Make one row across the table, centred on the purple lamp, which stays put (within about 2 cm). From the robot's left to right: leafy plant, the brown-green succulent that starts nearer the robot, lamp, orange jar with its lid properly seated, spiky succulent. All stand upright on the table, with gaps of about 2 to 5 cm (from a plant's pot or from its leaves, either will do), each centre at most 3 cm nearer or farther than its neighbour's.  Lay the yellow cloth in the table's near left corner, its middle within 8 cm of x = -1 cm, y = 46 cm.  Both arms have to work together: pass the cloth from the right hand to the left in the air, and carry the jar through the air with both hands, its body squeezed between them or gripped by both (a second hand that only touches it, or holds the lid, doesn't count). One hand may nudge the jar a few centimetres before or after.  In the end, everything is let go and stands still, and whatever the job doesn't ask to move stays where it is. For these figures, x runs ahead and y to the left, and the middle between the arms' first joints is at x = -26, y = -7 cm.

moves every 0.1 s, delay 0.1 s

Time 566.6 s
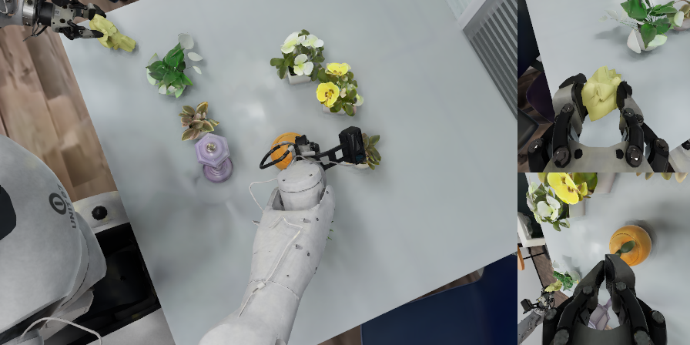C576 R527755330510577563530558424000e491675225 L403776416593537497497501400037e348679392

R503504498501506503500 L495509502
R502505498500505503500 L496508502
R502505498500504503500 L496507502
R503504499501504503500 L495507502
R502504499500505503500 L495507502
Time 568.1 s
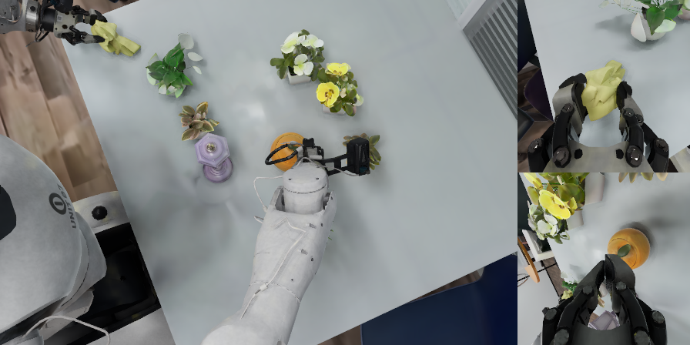C576 R530758329513577562514561422000e491679225 L402783416592538498497501400037e351686392

hold
hold
hold
R504504499501507503500 L500500500500499500540
R509508498502514507500 L500500500500499500540
R512510496502517508500 L499501499500500500540
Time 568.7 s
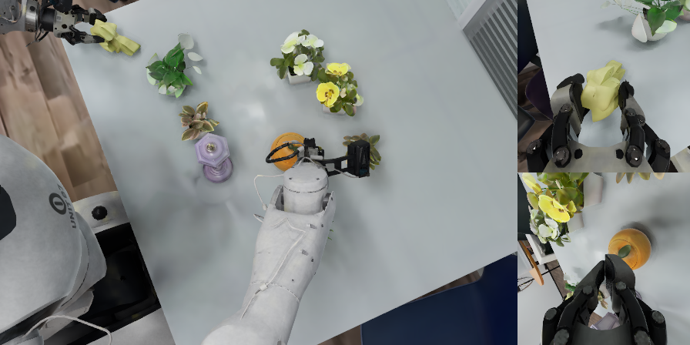C576 R530759329514577562510561422000e491679225 L402783416593538499498502400042e351686392

R513510496502518508500 L499501500500500500532
R512509497503517509500 L499500500500500500518
R512510497502517509500 L499500500500500500509
R513510496502518508500 L494486500
R511509498502517508500e496520501 L489473500
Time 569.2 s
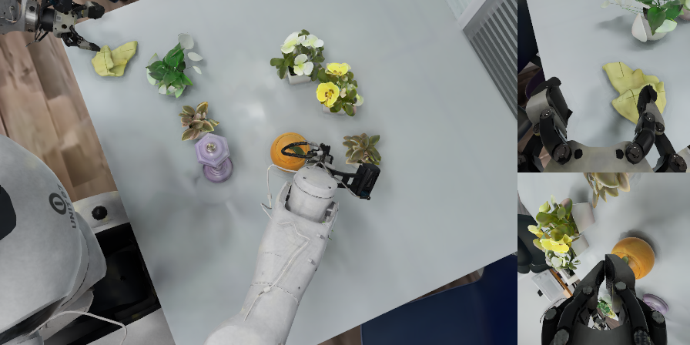C576 R536764326521578559475563426000e491686225 L402783416593538499498502400093e351686392

R509509498502515507500e496519502 L497466499500500501491
R508508499503514507500 L508466493500501502491
R506507499502511506500 L513467493501501501494
R506504500501508504500 L522478491501502502500
R505503500500506503500 L531487488501503503500
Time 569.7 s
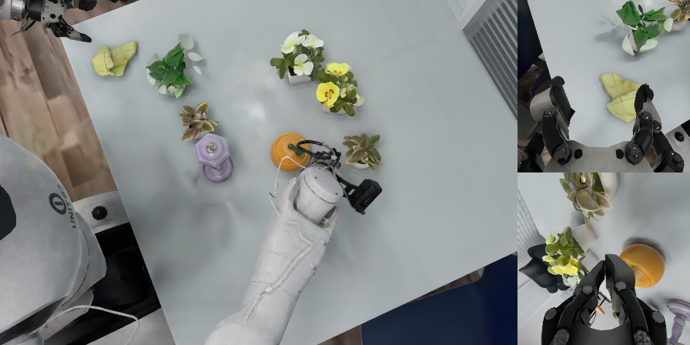C576 R541768325527579555448560440000e489694226 L402768413590543497496502400086e340669389

R504503499501506503500 L537488486501503503500
R503503499501505502500 L524491491
R502502499 L524490491501502502500e500492499
R501500500 L528493489502503505500e500491499
L535490485501504504500
